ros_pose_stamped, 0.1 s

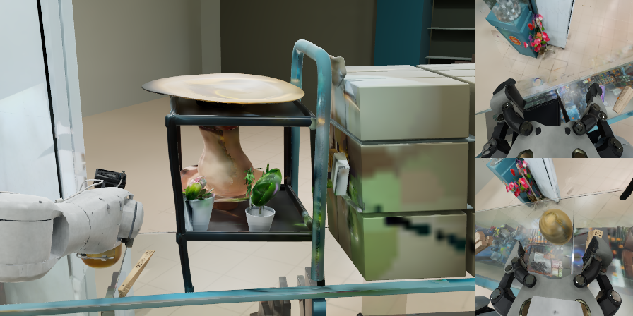R 379 -548 99, 86 22 -46, 11 -96 -26, 119. L 555 329 422, 78 -24 -57, -30 -95 -1, 120. Camera -890 -759 622, 96 -7 -27, -8 -100 -1
right_pose: {position: {x: 0.3789, y: -0.5480, z: 0.0992}, orientation: {x: -0.854, y: 0.018, z: -0.500, w: 0.141}}
right_gripper: {position: 0.1192}
left_pose: {position: {x: 0.5554, y: 0.3289, z: 0.4223}, orientation: {x: 0.877, y: -0.137, z: 0.457, w: 0.068}}
left_gripper: {position: 0.1202}

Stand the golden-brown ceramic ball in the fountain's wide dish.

right_pose: {position: {x: 0.3900, y: -0.5470, z: 0.1030}, orientation: {x: -0.851, y: -0.122, z: -0.500, w: 0.105}}
right_gripper: {position: 0.1202}
